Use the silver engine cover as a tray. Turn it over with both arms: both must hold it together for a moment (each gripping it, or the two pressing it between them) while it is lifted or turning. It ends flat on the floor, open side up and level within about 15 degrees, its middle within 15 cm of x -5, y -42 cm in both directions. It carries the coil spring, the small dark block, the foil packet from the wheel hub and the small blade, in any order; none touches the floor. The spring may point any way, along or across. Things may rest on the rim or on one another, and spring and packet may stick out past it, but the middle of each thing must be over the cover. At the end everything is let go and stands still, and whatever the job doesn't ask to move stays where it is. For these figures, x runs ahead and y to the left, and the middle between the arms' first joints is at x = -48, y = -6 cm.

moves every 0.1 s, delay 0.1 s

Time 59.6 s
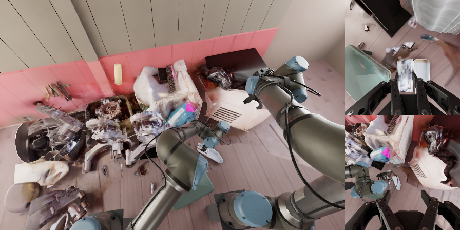C558 R611688394476596516580510559087 L559795360473596492554522582042

hold
L504511504501500499490
L517535517505499496490
L530564530510499492490
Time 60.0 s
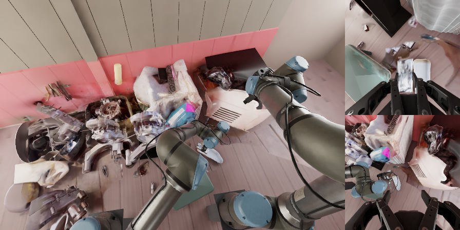C558 R611688394476596516580510559087 L560798361474596493554521582042

L535581535513498489490
L530578529512498490490
L520555518508499493490
L509526508504500497490
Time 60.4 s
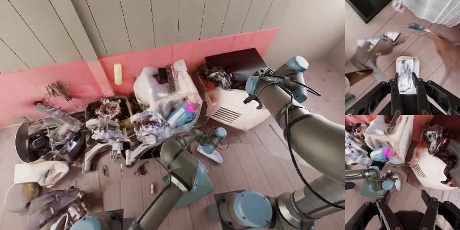C558 R611688394476596516580510559087 L570824372485599506553503584042

L502507502
hold
hold
hold
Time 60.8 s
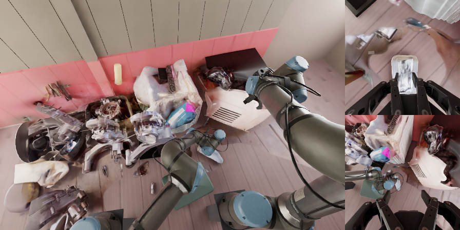C558 R611688394476596516580510559087 L572828373487599508554500584042

L501503500
L501507500500499500490
L500511500
L500511500
L500508500
L500507500
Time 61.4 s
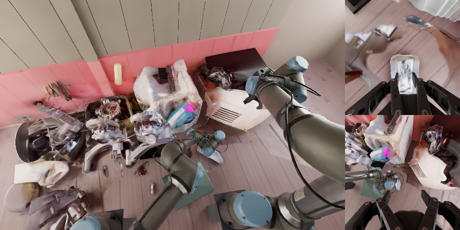C558 R611688394476596516580510559087 L572832373486599508553500585042

L499507500500499500490
L500508500
L500507500
L500507500
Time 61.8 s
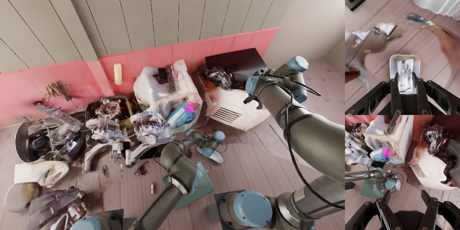C558 R611688394476596516580510559087 L572834373486599508552500585042

L500506500
L500505500
L500504500
L499504500
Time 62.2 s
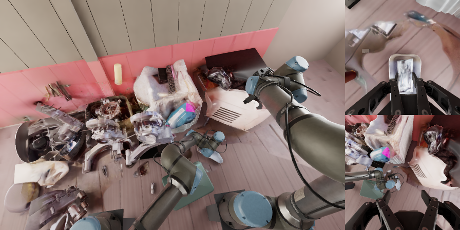C558 R611688394476596516580510559087 L572836373486599508552500585042

L500504500
L500504500
L500503500
L499503500
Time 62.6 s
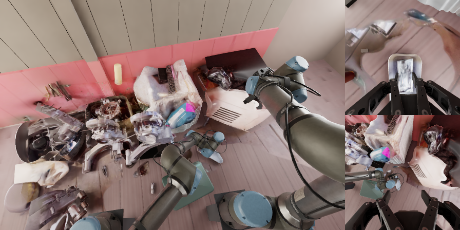C558 R611688394476596516580510559087 L572838373486599508552500585042

L499503500
L500504500
L500503500
L500503500
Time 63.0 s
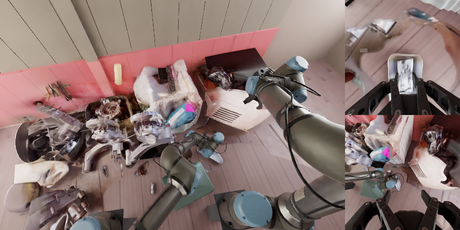C558 R611688394476596516580510559087 L572839373486599508552500585042

L500503500
L500503500
L500503500
L499503500
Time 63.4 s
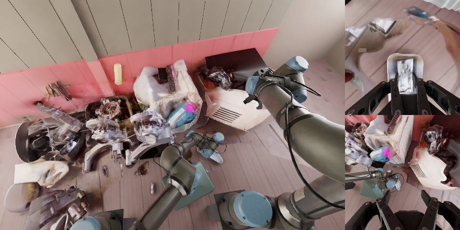C558 R611688394476596516580510559087 L572840373486599508552500585042

L500503500
hold
hold
hold
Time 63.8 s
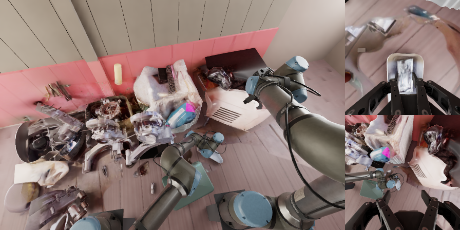C558 R611688394476596516580510559087 L572840373486599508552500585042

hold
L499500500500499500514
L499500500500499500509
L500500500500499500509
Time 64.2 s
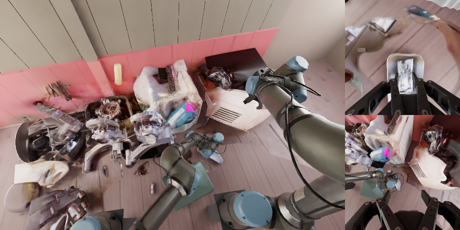C558 R611688394476596516580510559087 L572841373486599508552500585044

L501499501
hold
hold
hold
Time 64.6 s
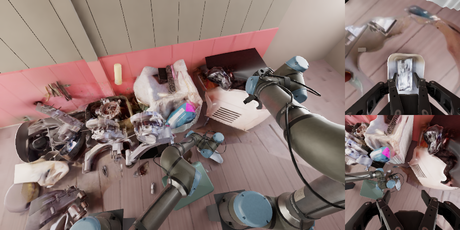C558 R611688394476596516580510559087 L572840373486599508552500586051

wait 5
L500492500
L500484500
L500468501
L501458502
L493448498500503499500
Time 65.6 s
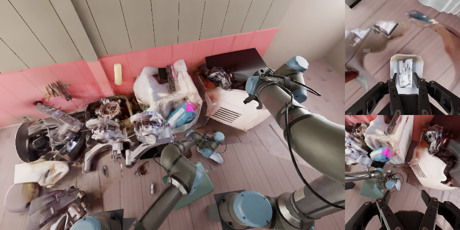C558 R611688394476596516580510559087 L571834373486599508551501586051

L486442495500505500500
L477439491500506500500
L474440490501506500500
L469442488501506500500
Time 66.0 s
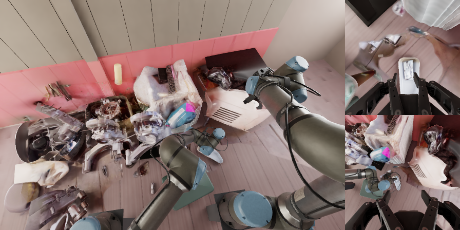C558 R611688394476596516580510559087 L566815370486599508556501583051

L468442488501507500500
L467443488500506500500
L466445488500507500500
L464446488500507500500
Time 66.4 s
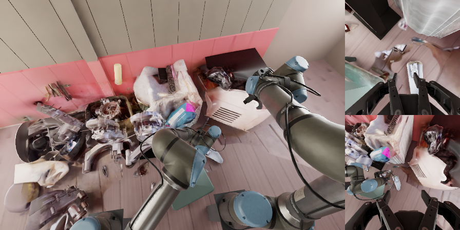C558 R611688394476596516580510559087 L554795364487599509563501578051

L462446488501507500500
L461446488501507499500
L462448487501507499500
L462450487500507500500
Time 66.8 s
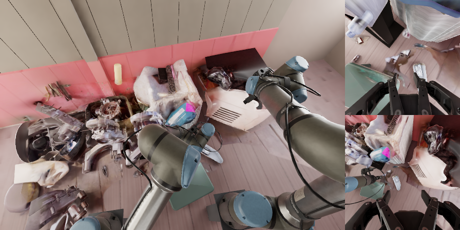C558 R611688394476596516580510559087 L540776359488599511569501572051

L461451488500506500500
L459451489500506500500
L457450488501507500500
L457451487501507500500
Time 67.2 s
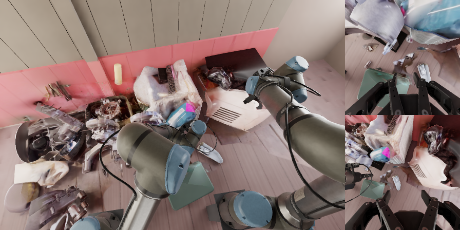C558 R611688394476596516580510559087 L525759354489599511575501566051

L457453488501507500500
L456454488500507500500
L455453488500507500500
L453454487500507500500
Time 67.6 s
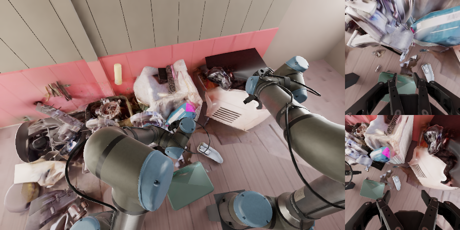C558 R611688394476596516580510559087 L509742349490599513580501559051

L453455488501507500500
L453457488501507500500
L453457489501507500500
L452458489500507500500
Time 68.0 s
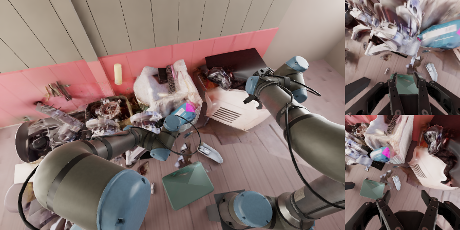C558 R611688394476596516580510559087 L492727345491599514585500552051

L451458489500507500500
L449459488500507500500
L448459488501507500500
L448460489500508500500
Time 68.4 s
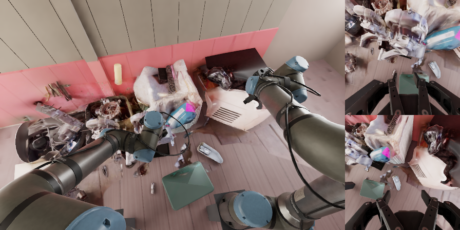C558 R611688394476596516580510559087 L474712340492599515590500544051

L449461490500507500500
L448462490500507500500
L447463490501507500500
L454469492501506500500
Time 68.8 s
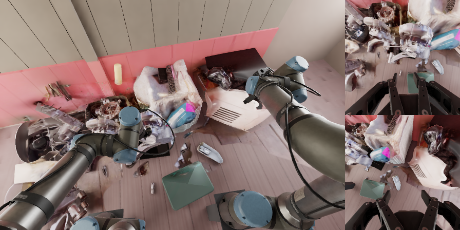C558 R611688394476596516580510559087 L455698337494599516593500536051

L463476494500505500500
L481487496
L492494498
hold
